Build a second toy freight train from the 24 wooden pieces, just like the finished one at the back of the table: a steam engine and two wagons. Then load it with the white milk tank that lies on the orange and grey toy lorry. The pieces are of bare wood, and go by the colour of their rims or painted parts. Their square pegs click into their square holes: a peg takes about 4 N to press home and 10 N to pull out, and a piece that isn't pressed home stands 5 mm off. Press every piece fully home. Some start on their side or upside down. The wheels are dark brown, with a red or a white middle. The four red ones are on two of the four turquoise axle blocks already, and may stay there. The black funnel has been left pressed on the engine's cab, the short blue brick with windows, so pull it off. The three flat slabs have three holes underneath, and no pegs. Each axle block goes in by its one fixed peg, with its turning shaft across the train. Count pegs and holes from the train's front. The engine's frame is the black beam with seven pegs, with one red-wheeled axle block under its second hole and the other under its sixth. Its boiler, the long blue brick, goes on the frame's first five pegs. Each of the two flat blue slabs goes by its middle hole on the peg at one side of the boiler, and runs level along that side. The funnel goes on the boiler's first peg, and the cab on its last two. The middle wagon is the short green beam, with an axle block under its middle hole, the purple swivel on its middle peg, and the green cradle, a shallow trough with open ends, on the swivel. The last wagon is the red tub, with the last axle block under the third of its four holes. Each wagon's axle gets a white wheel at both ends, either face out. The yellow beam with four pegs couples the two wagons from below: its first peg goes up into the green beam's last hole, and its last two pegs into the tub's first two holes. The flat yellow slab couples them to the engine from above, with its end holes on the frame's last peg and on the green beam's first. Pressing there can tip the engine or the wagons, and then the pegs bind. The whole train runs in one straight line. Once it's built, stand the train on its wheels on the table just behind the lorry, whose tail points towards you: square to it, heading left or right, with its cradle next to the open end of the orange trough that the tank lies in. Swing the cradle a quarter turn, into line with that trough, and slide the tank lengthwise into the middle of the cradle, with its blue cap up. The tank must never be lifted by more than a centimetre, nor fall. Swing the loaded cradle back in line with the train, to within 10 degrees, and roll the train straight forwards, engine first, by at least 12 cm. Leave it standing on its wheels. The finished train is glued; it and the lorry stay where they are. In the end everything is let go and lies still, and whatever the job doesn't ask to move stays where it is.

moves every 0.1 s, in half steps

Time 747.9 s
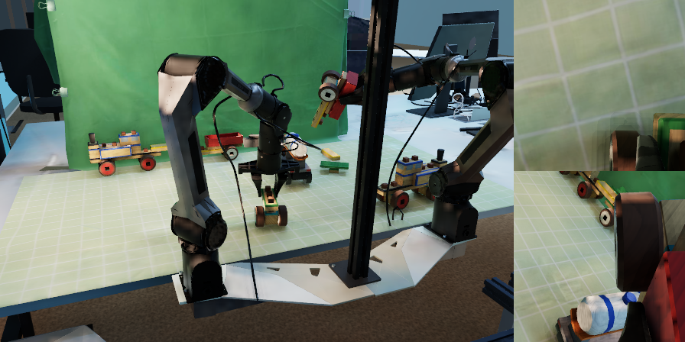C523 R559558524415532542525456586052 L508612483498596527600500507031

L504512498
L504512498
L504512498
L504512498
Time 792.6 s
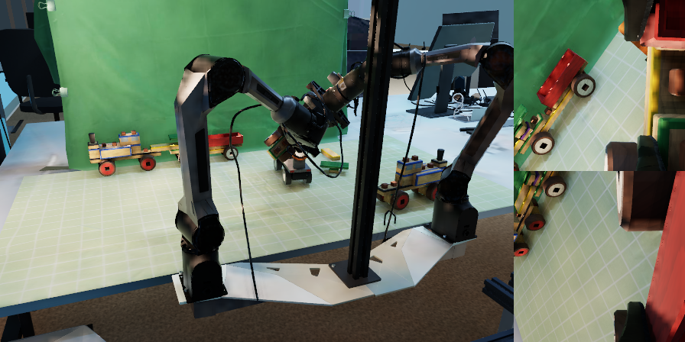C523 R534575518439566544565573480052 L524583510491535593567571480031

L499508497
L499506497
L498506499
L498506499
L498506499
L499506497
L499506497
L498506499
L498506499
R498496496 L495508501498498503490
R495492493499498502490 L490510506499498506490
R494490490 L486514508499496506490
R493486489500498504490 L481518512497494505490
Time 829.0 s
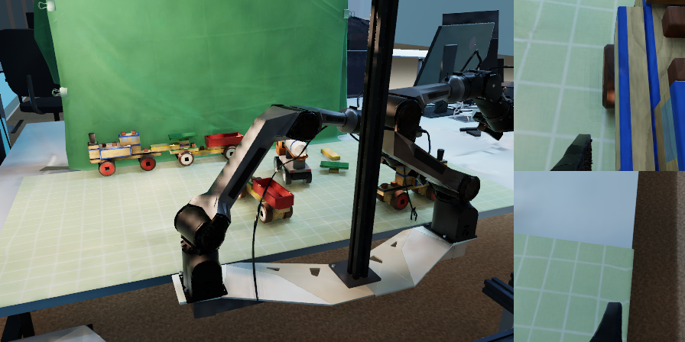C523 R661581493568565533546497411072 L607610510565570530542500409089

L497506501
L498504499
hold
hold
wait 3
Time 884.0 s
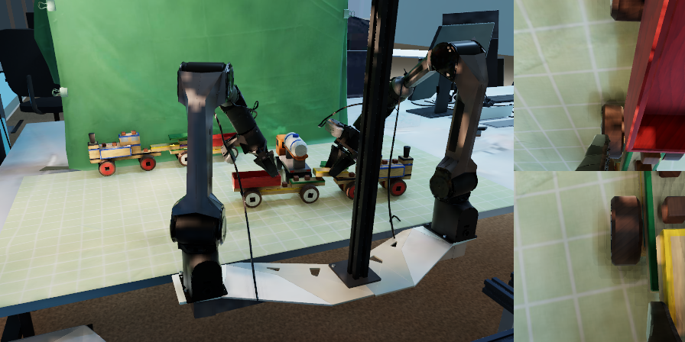C523 R552612517443582490485501599031 L512607511548588507484501599072

R500500496
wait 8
R499498497
hold
R498498496500500500490
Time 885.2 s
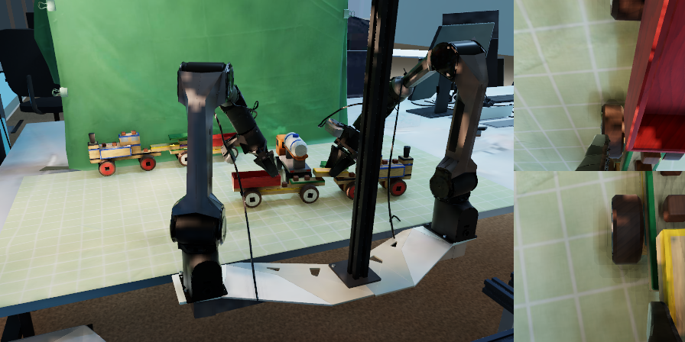C523 R552612517444582490484501599031 L512607511548588507484501599072

R497496498
R497496498
R497496498
R496496500
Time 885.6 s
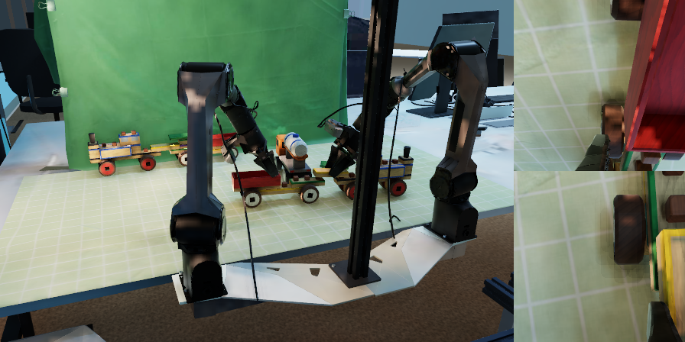C523 R552612517444582490485501599031 L512607511548588507484501599072

R496496500
R496496500
R497496501
R497496501
R497496501
R497498501
R497498501
R498498499
R497496501
R497496501
hold
R496496500504500505490
R495496501508500507490
R495498501507500504490
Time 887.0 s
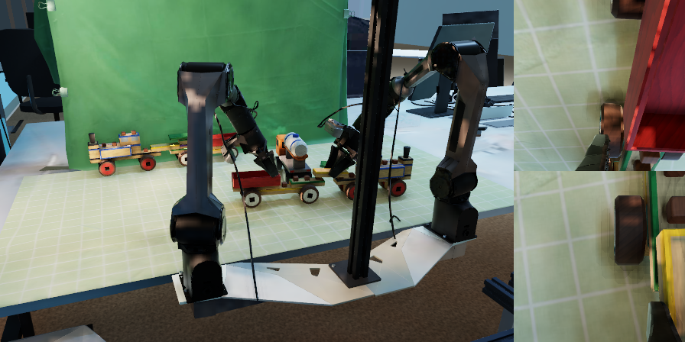C523 R552612516444582490484501599031 L512607511548588507484501599072

R495500504506500501490
R495500504506502497490
R496502502506502494490
R497502505505502496490
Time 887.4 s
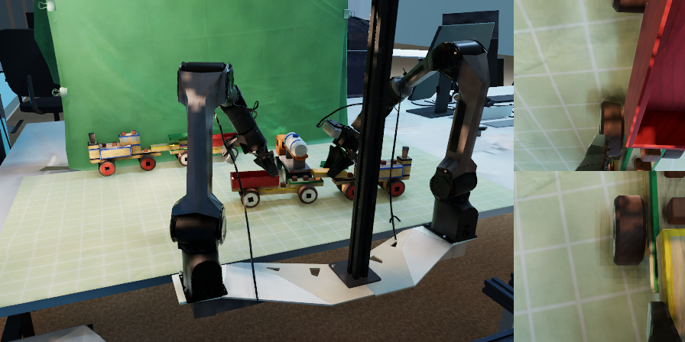C523 R551612516444583492485499599031 L512607511548588507484501599072

R498502508
R502502508503500495490
R505502507504500493490
R503502506503500495490
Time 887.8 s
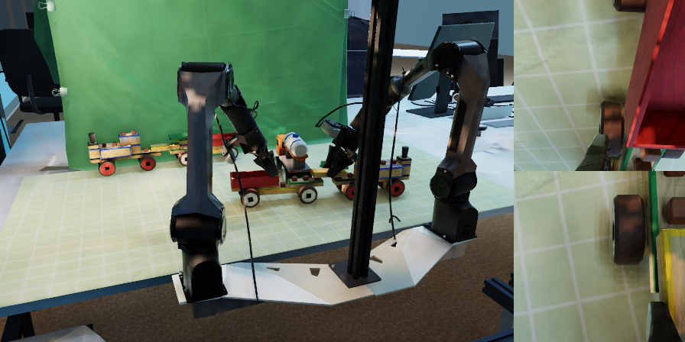C523 R551612516446584492486500599031 L512607511548588507484501599072

R504504505
R503504506506498494490
R500504507505498491490
R499504506506500494490
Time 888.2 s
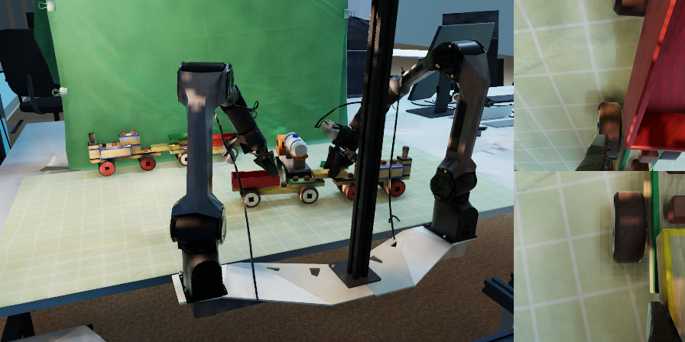C523 R551612516449586493485500599031 L512607511548588507484501599072

R499504509
R499504509
R499502509
R499502509
R499502509
R499502509
R499502509
R499502509
R500502507
R500502507
R500502504
R500502504
R500502504
R501502505
R501502505
R501502505
R501502505
R501502505
R501502503
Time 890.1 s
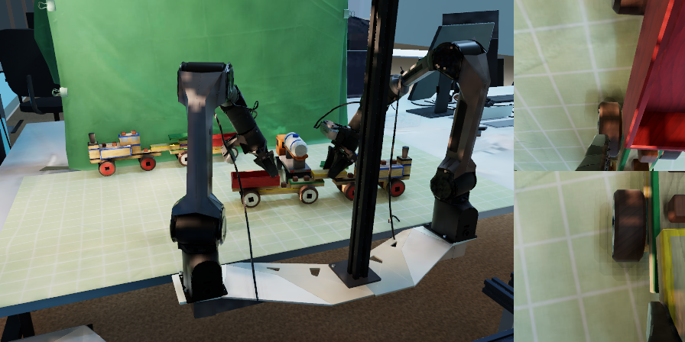C523 R551612516450586493485499599031 L512607511548588507484501599072

hold
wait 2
R504512500498502496490
R509520496495506493490
R511528493493504492490
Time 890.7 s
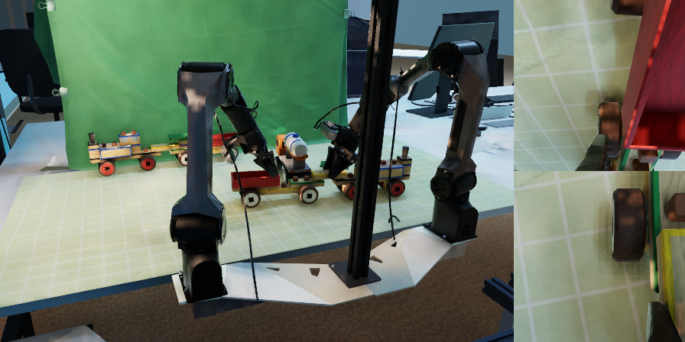C523 R551613516450586493485499599031 L512607511548588507484501599072

R513534489492504491490
R519538488492500491490
R521542487490498489490
R527548481488498488490
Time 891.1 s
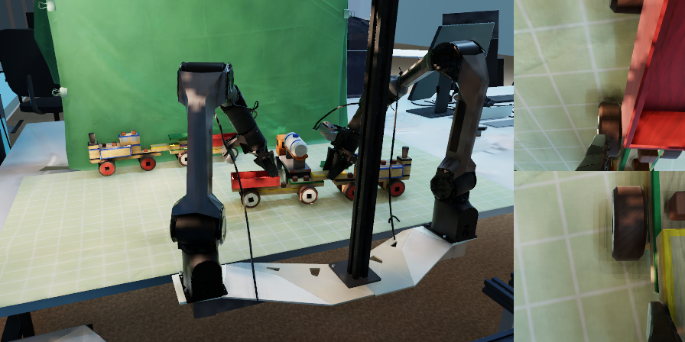C523 R551613516450587493485499599031 L512607511548588507484501599072

R531554479486496487490
R529550478488502488490
R526546476488506488490
R516530484492508491490
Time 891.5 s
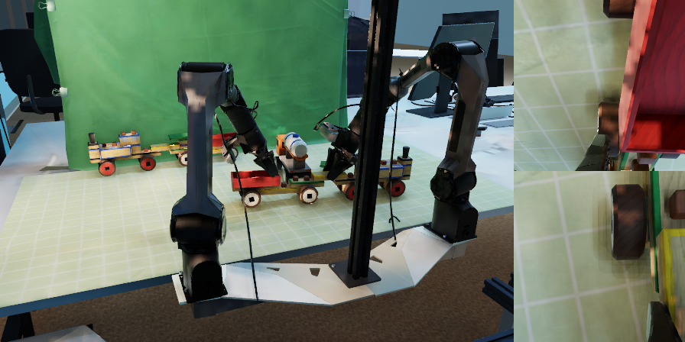C523 R551614516450586493485499599031 L512607511548588507484501599072

R508516491495508493490
R511520493495508493490
R514524492493504492490
R522538483489498487490
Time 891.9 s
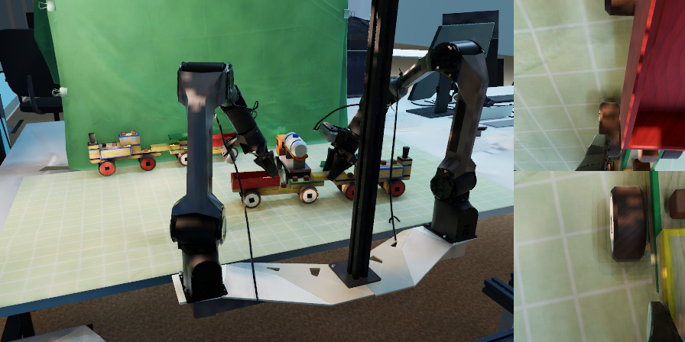C523 R551614516450586494485498599031 L512607511548588507484501599072

R527550474486496480490
R527548474485500482490
R527542474487506483490
R521530484490504489490
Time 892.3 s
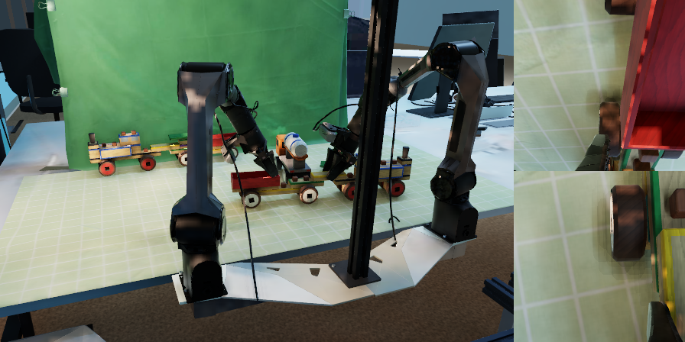C523 R551614516451587494485499599031 L512607511548588507484501599072

R516520493493504496490
R513516494495502497490
R507512495495500497490
R504504498497504501490
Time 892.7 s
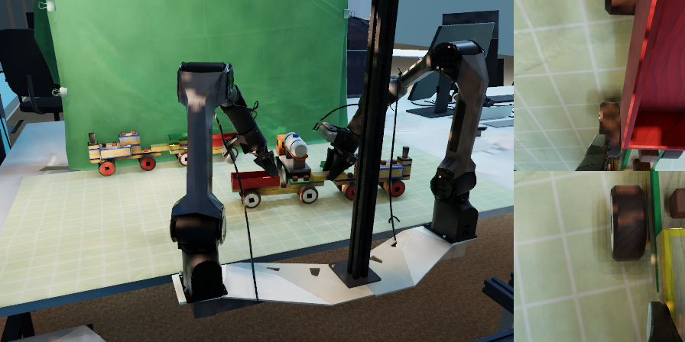C523 R551614516451587494485498599031 L512607511548588507484501599072

R498496499499506502490
R500494500
R503492502497502501490
R503492499
R501490498
R500490500
R500490500
R500490500
R500490500
R500490500
R499490502
R499490502
R499492502
R499492502
R499492502
R499492502
R499492502
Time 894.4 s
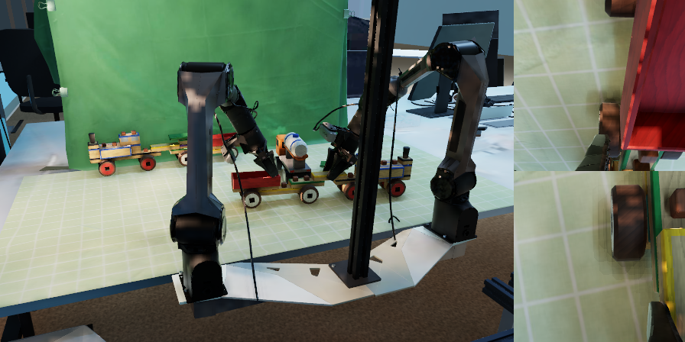C523 R551614516451587494486499599031 L512607511548588507484501599072

R499492502
R497492501
R497494501
R497494501
